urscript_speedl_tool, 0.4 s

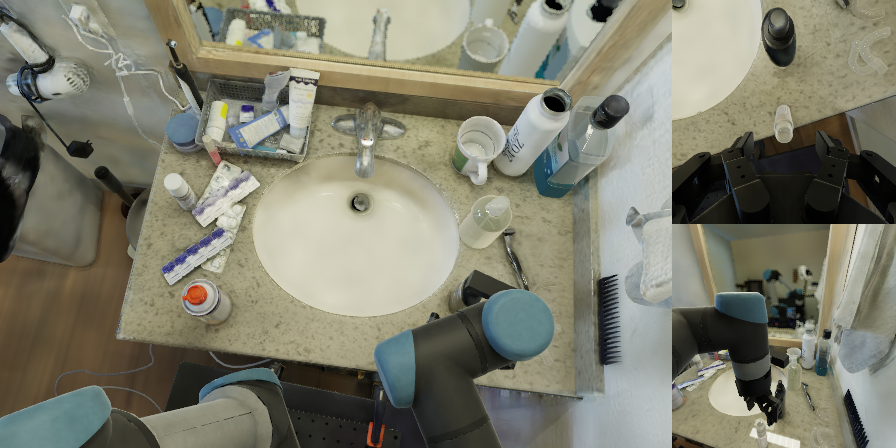R 198 852 66, 0 100 0, 90 0 -44, 64. Camera 1014, 0 95 30, 100 0 0

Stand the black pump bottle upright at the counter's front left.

speedl(in_tool([0.240, -0.038, -0.091, -0.01, 0.00, -0.45]), a=5)
rq_move(63)
